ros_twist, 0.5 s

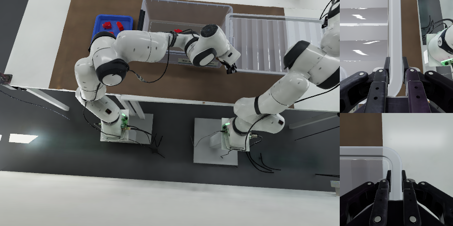R 565 -822 246, 27 1 -96, -1 -100 -2, 20. L 248 -290 240, -3 -57 -82, -100 3 2, 20. Camera -277 30 1180, 26 1 -97, 8 -100 1

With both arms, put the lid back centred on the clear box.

right_twist: {linear: {x: 0.067, y: 0.246, z: 0.000}, angular: {x: 0.00, y: 0.00, z: 0.00}}
right_gripper: {position: 0.000}
left_twist: {linear: {x: 0.065, y: 0.245, z: 0.002}, angular: {x: -0.01, y: -0.01, z: 0.00}}
left_gripper: {position: 0.000}
